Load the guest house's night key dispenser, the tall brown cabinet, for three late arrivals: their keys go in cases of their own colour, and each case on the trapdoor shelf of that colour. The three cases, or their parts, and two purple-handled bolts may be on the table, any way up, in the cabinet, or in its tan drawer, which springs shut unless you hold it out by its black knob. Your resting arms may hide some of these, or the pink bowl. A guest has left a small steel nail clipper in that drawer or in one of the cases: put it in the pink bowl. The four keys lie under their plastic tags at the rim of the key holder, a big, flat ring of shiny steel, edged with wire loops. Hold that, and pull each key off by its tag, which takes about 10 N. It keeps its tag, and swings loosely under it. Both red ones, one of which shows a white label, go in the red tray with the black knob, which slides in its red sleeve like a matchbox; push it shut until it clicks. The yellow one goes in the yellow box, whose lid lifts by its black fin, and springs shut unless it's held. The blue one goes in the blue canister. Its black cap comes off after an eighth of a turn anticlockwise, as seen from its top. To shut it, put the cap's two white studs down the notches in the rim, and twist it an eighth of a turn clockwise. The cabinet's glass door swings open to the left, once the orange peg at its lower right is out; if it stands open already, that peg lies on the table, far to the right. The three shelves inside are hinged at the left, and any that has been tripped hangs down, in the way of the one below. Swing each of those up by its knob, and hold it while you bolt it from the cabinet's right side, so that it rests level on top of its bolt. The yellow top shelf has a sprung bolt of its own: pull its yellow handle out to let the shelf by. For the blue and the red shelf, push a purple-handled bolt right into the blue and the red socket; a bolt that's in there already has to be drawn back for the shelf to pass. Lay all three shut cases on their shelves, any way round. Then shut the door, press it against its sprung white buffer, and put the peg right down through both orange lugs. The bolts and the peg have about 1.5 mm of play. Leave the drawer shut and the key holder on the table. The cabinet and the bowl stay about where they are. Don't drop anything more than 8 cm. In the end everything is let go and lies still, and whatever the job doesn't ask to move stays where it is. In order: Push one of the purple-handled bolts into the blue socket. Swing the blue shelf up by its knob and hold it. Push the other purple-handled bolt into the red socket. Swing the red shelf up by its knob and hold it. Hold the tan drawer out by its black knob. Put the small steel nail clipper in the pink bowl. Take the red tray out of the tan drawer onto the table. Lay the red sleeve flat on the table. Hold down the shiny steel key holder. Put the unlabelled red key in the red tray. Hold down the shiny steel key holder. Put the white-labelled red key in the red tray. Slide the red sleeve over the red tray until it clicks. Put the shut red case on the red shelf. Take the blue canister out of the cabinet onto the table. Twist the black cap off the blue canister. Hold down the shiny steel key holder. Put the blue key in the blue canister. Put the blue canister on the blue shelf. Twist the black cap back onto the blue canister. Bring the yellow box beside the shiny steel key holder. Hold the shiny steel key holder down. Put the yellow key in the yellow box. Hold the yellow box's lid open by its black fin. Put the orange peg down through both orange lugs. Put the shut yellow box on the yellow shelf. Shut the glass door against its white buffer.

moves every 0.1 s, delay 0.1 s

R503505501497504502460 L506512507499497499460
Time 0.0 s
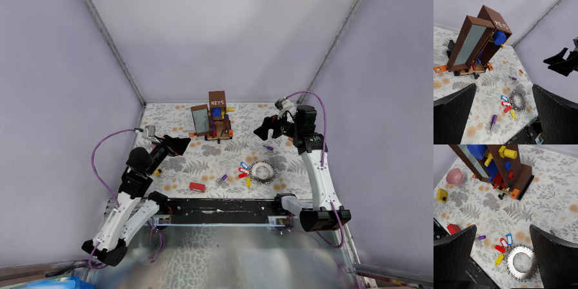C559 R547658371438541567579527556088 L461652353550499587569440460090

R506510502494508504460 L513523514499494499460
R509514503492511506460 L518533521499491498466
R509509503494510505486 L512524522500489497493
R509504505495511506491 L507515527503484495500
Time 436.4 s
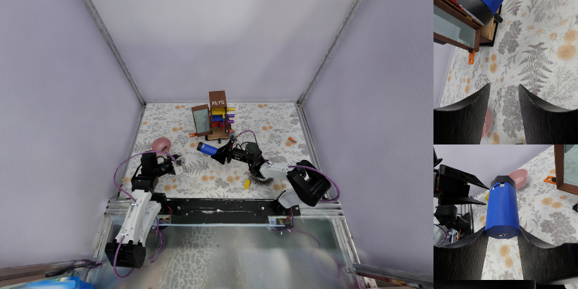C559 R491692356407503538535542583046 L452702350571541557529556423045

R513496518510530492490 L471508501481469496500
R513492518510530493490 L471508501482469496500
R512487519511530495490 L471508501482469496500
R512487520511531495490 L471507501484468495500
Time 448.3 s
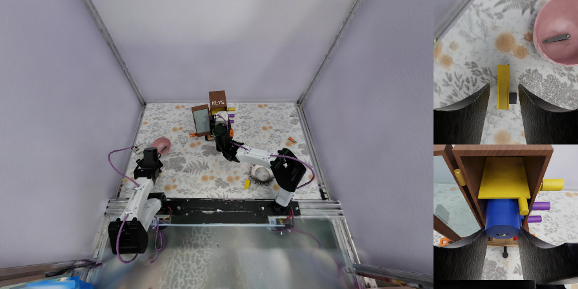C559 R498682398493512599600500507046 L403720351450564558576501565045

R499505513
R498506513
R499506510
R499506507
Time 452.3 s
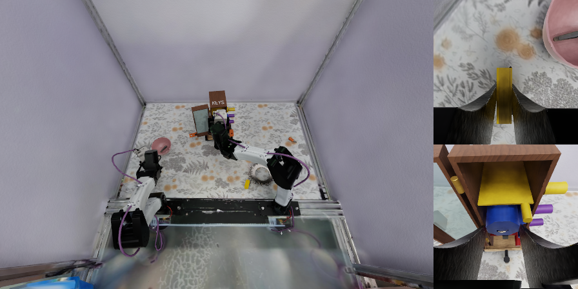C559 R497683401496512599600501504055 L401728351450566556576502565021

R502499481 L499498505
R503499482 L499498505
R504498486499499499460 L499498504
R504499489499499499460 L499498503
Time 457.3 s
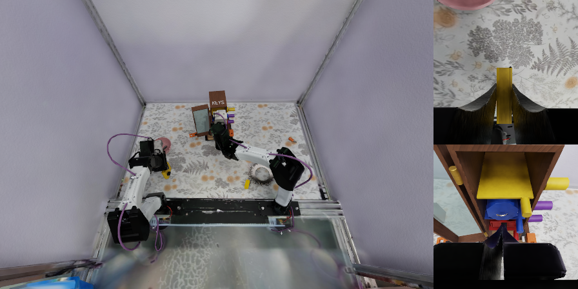C559 R497684398493516598600498508000 L426719347512587547598482507021

R504494469 L545495500495524475490
R518505476495502501500 L543494500496522476490
R530516482489502500500 L541492501497521477490
R537522488486503499500 L537491501498519479490
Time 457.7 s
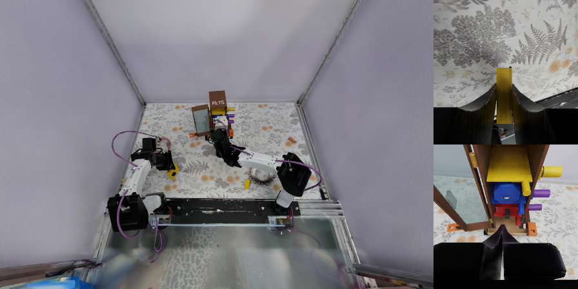C559 R498682388491517598600500509000 L436721347536586537593465492021

R540526488483502498500 L537490501498518479490
R538531485480500497500 L537490501498518478490
R532534483480498497500 L535489500498517479490
R533535481479498497500 L536489500497517479490
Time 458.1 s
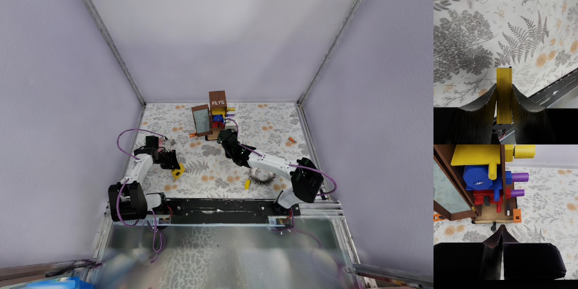C559 R511685384495529595600501505000 L443722348552581528585452481021

R534537480478498497500 L536488499497517478490
R531535481479498497500 L535488499497516478490
R533535480479498497500 L535488498497516477490
R533535479478497497500 L535487497496516477490
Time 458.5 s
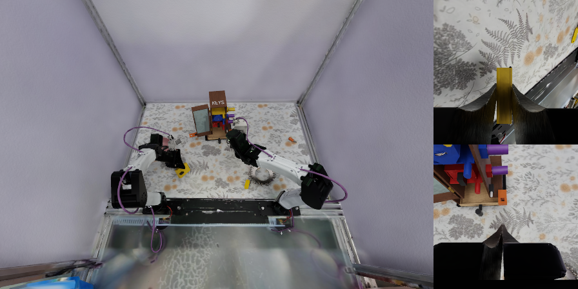C559 R521692380496545589600500505000 L450723349565574518575441471021

R531533479479497498500 L534486497496515478490
R532532479478497498500 L534485496495515477490
R532533477478497498500 L535484495494516476490
R530532478479497498500 L533484494493515477490
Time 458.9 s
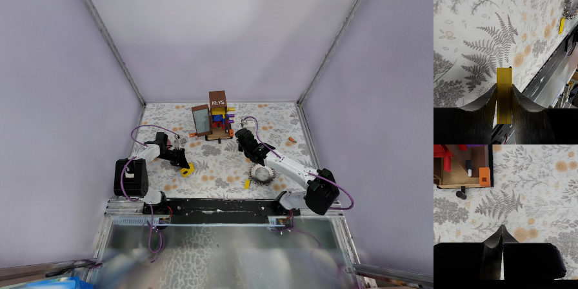C559 R532698375497560580600499504000 L457724350575566507563432463021

R531533476478497498500 L533483493492515476490
R532532476478496498500 L533482491491514475490
R530530477479495498500 L531481491491513476490
R531530476479495498500 L532482490490513476490
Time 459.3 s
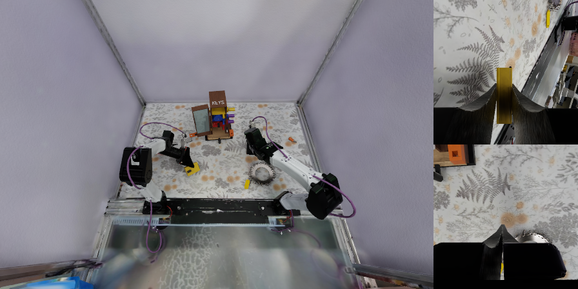C559 R543705370499573568600500502000 L464725351583555494548424456021

R531530475478494498500 L531481490490513476490
R529528476479494498500 L529480490489512477490
R531529476478494498500 L524486490489509479490
R531530475478493498500 L520492490489506482490
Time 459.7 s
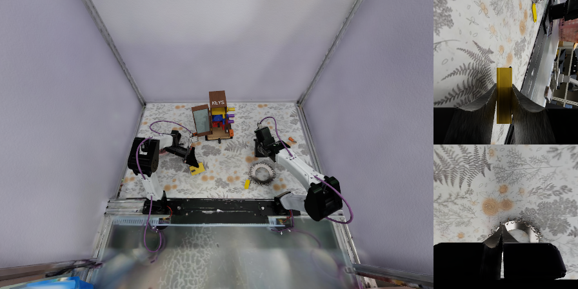C559 R554712366500584554600499501000 L471726351588544480531418451021

R529530475478493498500 L516495490489503484490
R528531475478493499500 L513491491489501486490
R525530476478493499500 L511484493490499488490
R523527478480494500500 L510479494490498489490
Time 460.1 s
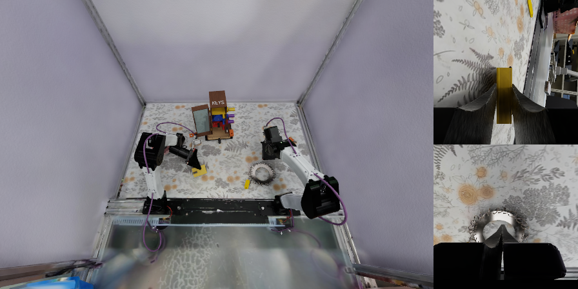C559 R565717361502591540600498502000 L473730350589538474522416451021

R519524480483494500500 L509479495490498491490
R510518484487494501500 L508479494489497491490
R505518486489494501500 L508480494489497492490
R502519489491495501500 L508481493488497492490
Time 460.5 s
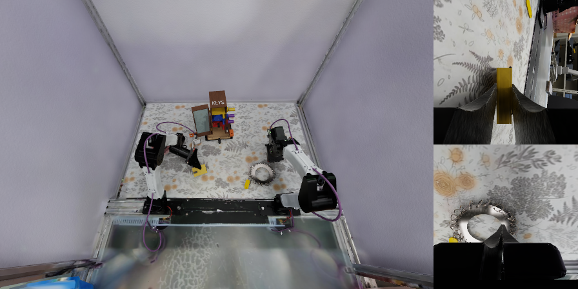C559 R571722357502595530600496503000 L473730351589537474520416449021

R502521490491496501500 L508481493488497492490
R503520491492497502500 L508481493488497492490
R502518495494497502500 L507481493488497492490
R502517496495498502500 L508481493488497492490
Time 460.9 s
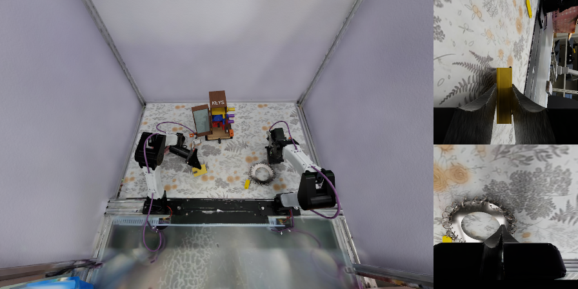C559 R572725355503597525600496505000 L473730351589537474520416450021

R501517497495497502500 L507482494489497492490
R501516498495498502500 L506483494490497493490
R500513498496498502500 L506483494490497493490
R499511498497498502500 L506484494490497493490
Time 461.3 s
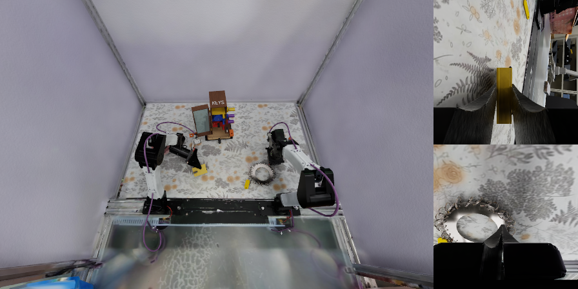C559 R573727354503597523600496505000 L474729351590536474519415451021

R498509498497497502500 L506484494490497493490
R498508498497497502500 L506484494490497493490
R498508498497498502500 L506484493490498493490
R498508498497498502500 L506484493490498494490
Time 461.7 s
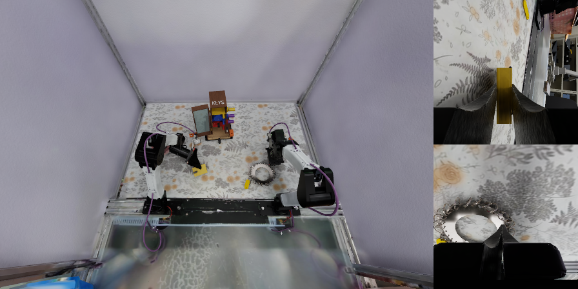C559 R574728354503597523600496505000 L474729351590535474519415451021

R498508498497498502500 L506484493490498494490
R498508498497498502500 L506485494490497494490
R498508497497498502500 L506485495490497494490
R498508497496498502500 L506485495490497494490
R498508497496498502500 L506485494490497494490
R498507497496498502500 L506485495490497494490
R498507497496498502500 L506485495490497494490
R498507497496498502500 L506485495491497494490
R498507497496498502500 L506485495491497494490
R498507497496498502500 L506485495490497494490
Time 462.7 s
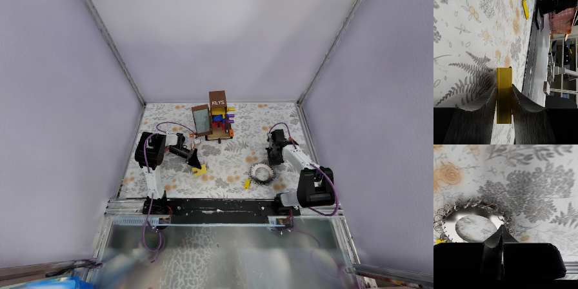C559 R573728355503597523600496505000 L474729350590535474519415451021

R498506498497498502500 L506485494490497494490
R499504498 L506485495490497494490
L506485494490497494490
L506485494490497494490
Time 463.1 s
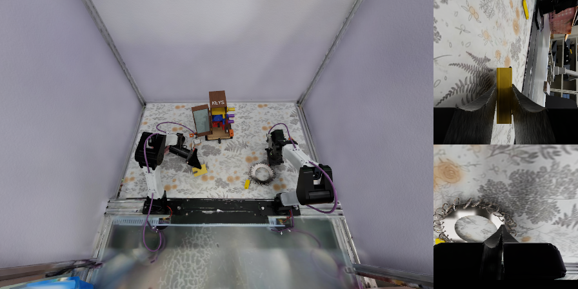C559 R573730354501598520600497507000 L474729350590535474519415451021

L506485494490497494490
L506485494490497494490
L506485494490497494490
L505486494491497494490
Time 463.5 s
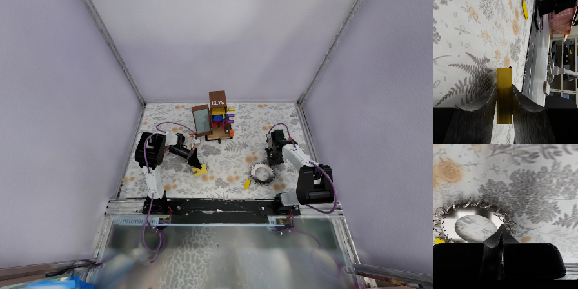C559 R573730354501598520600498507000 L474728350590534474518414452021

L504488495492498495490
L502492497494499497490
L502494497495499498490
L501496499497499498490
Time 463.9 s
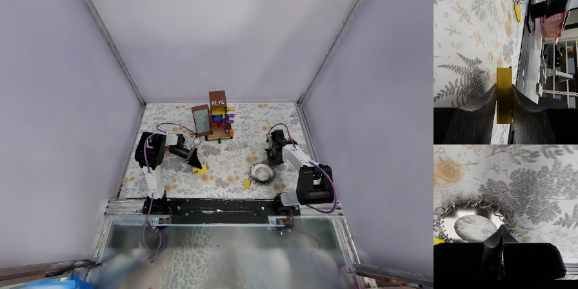C559 R573730354500598520600498507000 L475726349592530473516411457021

L501496500
L501496500
L501496499
R495504498 L501503496
R490509495 L500509494497500499490
